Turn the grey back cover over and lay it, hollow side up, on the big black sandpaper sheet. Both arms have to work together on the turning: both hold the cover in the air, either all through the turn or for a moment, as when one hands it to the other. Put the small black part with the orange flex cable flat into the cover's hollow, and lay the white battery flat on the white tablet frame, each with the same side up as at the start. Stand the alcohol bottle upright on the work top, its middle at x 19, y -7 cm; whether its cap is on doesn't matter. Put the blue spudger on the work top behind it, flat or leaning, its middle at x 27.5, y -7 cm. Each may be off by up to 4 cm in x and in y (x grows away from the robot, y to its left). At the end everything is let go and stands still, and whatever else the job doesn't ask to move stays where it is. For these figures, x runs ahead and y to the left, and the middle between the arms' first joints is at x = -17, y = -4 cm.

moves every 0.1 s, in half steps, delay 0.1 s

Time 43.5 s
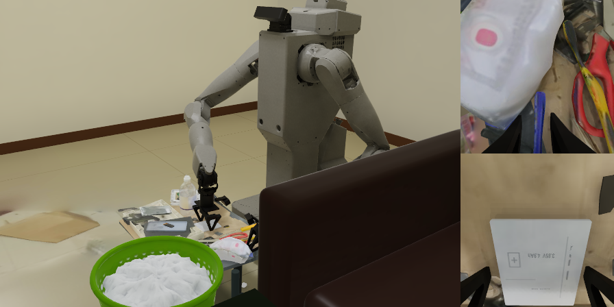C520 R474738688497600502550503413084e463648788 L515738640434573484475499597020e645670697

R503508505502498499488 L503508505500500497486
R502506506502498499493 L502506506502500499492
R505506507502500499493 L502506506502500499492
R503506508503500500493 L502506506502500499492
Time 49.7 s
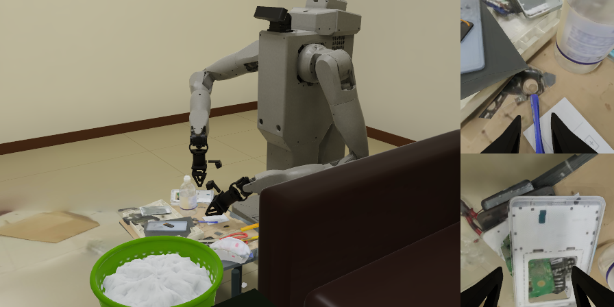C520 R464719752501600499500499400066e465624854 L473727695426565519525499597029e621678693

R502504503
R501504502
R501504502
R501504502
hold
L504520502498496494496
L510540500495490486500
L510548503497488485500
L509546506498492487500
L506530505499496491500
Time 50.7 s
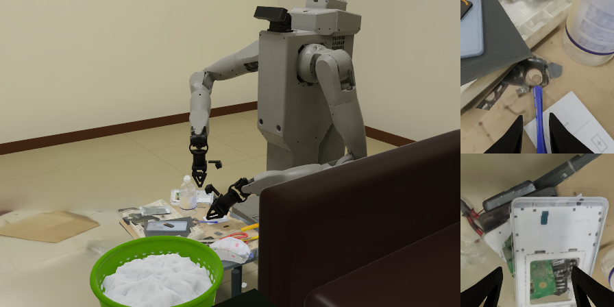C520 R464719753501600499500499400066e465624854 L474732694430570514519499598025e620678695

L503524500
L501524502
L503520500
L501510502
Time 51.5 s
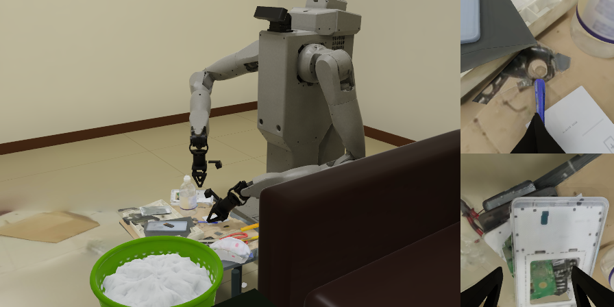C520 R464719753501600499500499400066e465624854 L474736693431572512517500599000e618678697

L503508505
L503508505
L504488502
L503468500
L502474499
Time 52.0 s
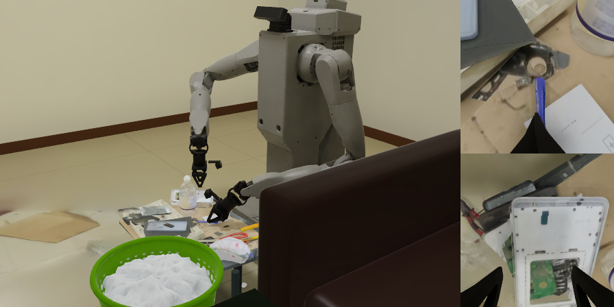C520 R464719753501600499500499400066e465624854 L475736694432573512517499599000e618678697

L496484498
L500498497
L502500496
L502500496
hold
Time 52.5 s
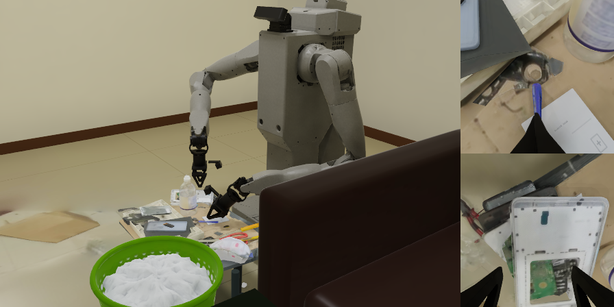C520 R464719753501600499500499400066e465624854 L475733695432572513517499598000e619678697

hold
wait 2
L490502502500498500524
L479502505500498500524
L475506506500498500518
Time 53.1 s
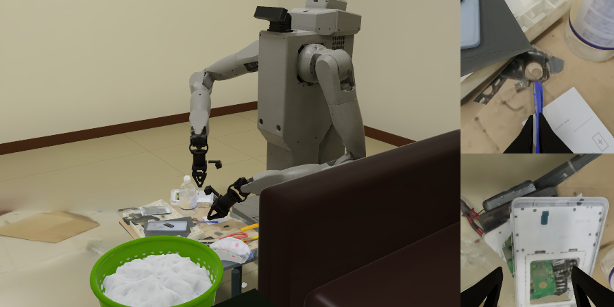C520 R464719753501600499500499400066e465624854 L475733694432573513517499599013e618678697

L470504506
L479500505
L488506504
L491510501
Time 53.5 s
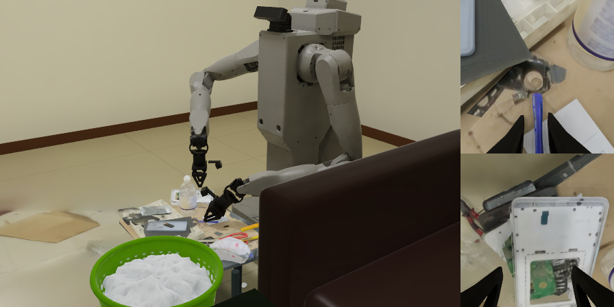C520 R464719753501600499500499400066e465624854 L471735695433573512516499599023e615679698

L492514503
L491510504
L491510504
L491510501
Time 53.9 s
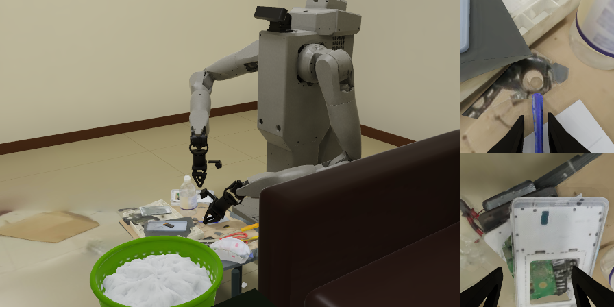C520 R464719753501600499500499400066e465624854 L470737695432573512516499599023e614679698

L496510501
L498508501
L500504500
L501504502
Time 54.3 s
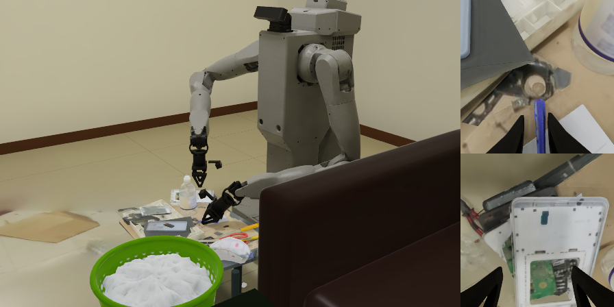C520 R464719753501600499500499400066e465624854 L469737695432572512516499599023e613679698

L501504502
L501504502
L501504502
L501504502
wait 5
L501502502500498500477
L501502502500498500477
L503502508503500500490
L503502508503502500491
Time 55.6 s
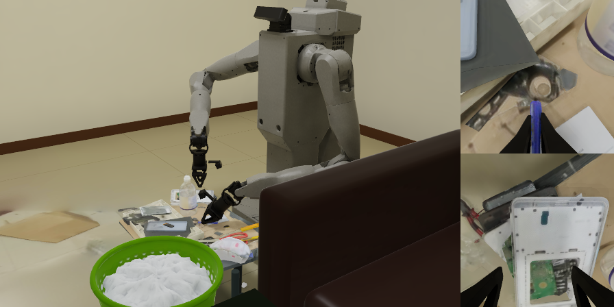C520 R464719753501600499500499400066e465624854 L468737694431572509515501599009e613680699

L503502508504502499491
L503502508503502498491
L501494502503510498491
L498488497502516499491
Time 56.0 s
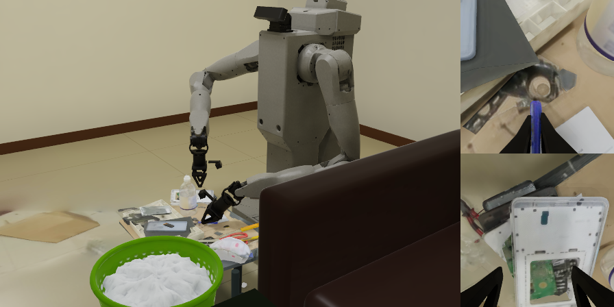C520 R464719753501600499500499400066e465624854 L468737695432572511516501599009e612679698

L492490489501518502491
L488490472500512503491
L487492470498510501491
L488492476498508501491
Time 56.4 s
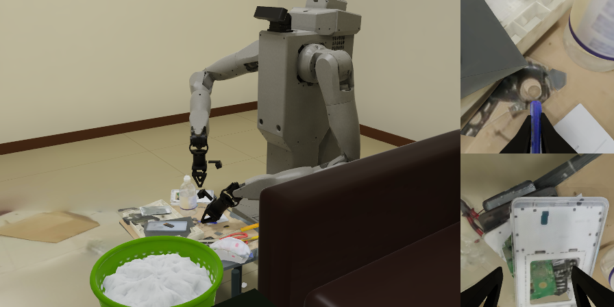C520 R464719753501600499500499400066e465624854 L468737695434573519527498596009e611679692

L487494485500506503491
L488498486
L490498490500504503491
L494498495
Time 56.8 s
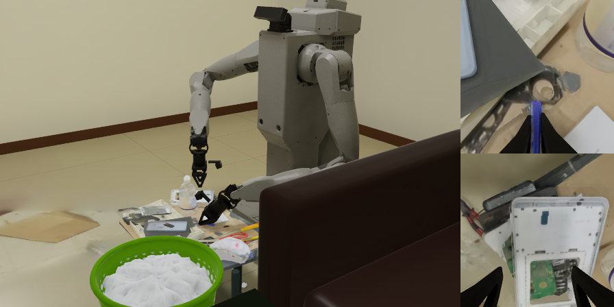C520 R464719753501600499500499400066e465624854 L466737692434572521530499595009e608679688

L498498497
hold
L500496497
L500496497
L500496497
L500496497
L500498497
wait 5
L499498498500500500516
L499498498500500500515
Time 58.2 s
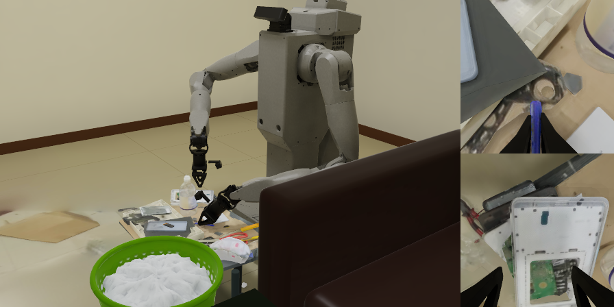C520 R464719753501600499500499400066e465624854 L465737691434572522531499595010e608679687

L499498498500500500513
L498498501
hold
hold
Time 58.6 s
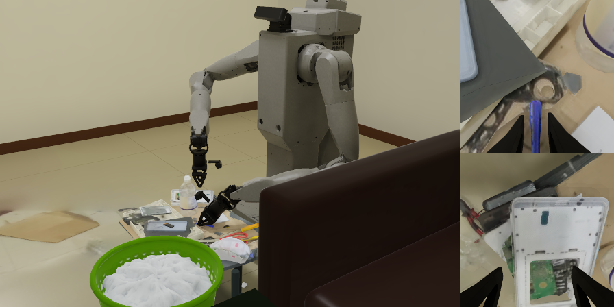C520 R464719753501600499500499400066e465624853 L465737691434572522531499595023e608678687

hold
R520498479499494506524 L505476494501498502540
R541498457499488508524 L512456489501496502540
R541496457498490504514 L511464492500498503540
R545496446497488502500 L510468479501494509533
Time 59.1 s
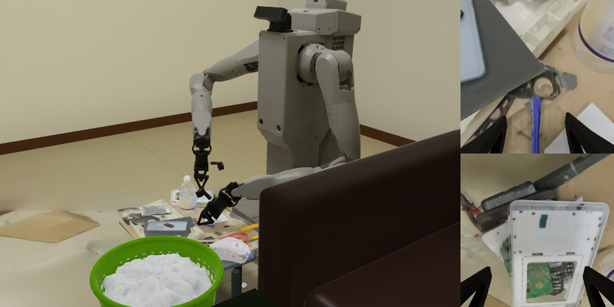C520 R467720750497600500505500400089e465626851 L467733691434572521530499595062e611678687

R541498444497486507500 L511464468504490512522
R546498436499486508500 L517458459503488515509
R541496444496490505500 L512470472501492512500
R534496437495488503500 L513472474504492512500
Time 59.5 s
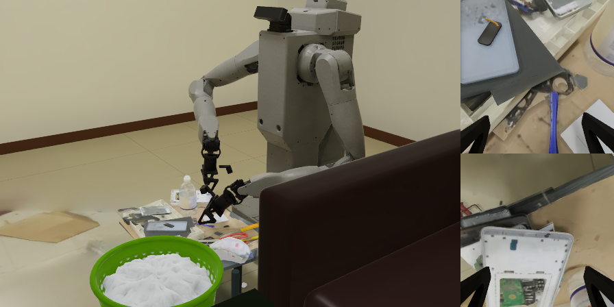C520 R476720741494600500514501401090e465633844 L469726683427567517524501597089e616678687

R526502436498486501500 L513466466505488514500
R527508430501484502500 L516462457504486517500
R526502436498486501500e506540449 L513474469502490513500
R520504435499486498500e508536448 L514478471504492512500
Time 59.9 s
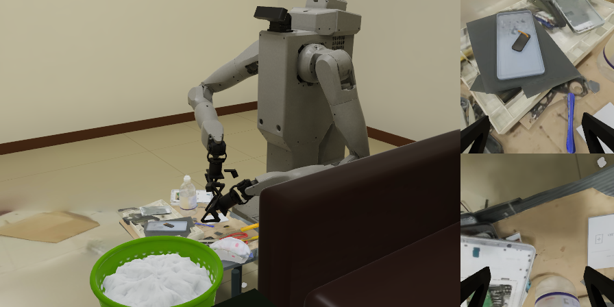C520 R481721730492600499523501403090e465640834 L472720675420559512515501599089e621677689

R513512432499486496500 L515474462503490515500
R510520427501486494500 L520470455504488517500
R512510438499488496500 L515480465502490510500
R505510438501488494500 L511488480502494506500
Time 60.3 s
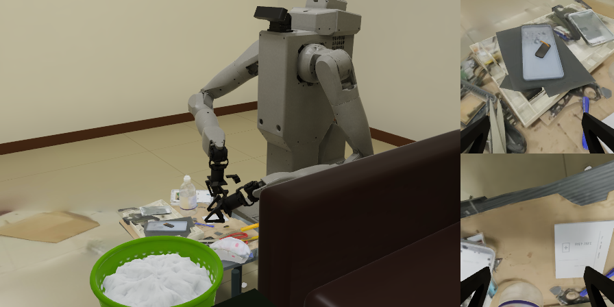C520 R483724718495600498532500405090e465646823 L475715667415551507508500600089e626676691

R502518443503488493500 L505488487500496507500
R493524449501490494500 L505486487501496509500
R500516451499492496500 L505490487502496506500
R504512461501494494500 L503492490502496503500
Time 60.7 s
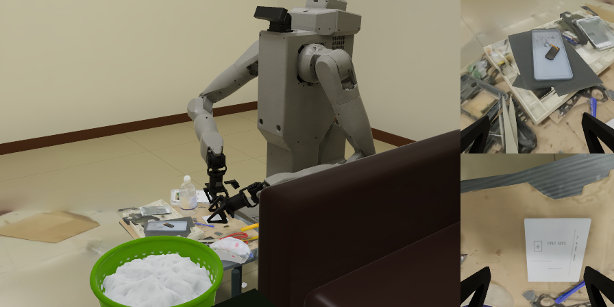C520 R483728709498600500539500408090e465649813 L477714663413548504505500600089e628676691

R503514473 L500492497
R500516486 L499492498
R500516493 L498494501
R499514496 L497496502
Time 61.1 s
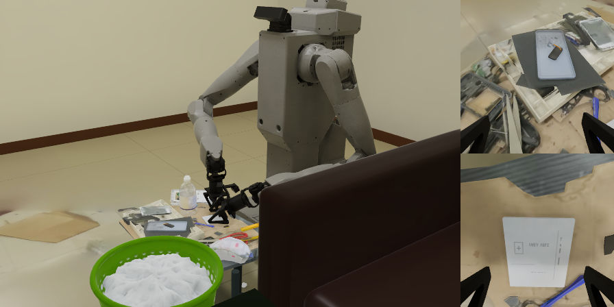C520 R484731704501600500541500409090e466650808 L477714662412548503504499600089e629675692

R500512493 L497496502
R503512490 L497496500
R503514490 L497496500
R503508493 L498496501
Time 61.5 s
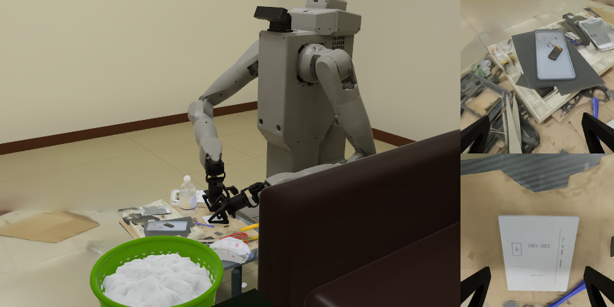C520 R483734703500600500541500409090e466651807 L477713663412548504504499600089e629675692

R502504496 L497496500
L498496501
R502500496 L498496501
R503500498 L497496500
R503498498
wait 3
R503514500
R501526502
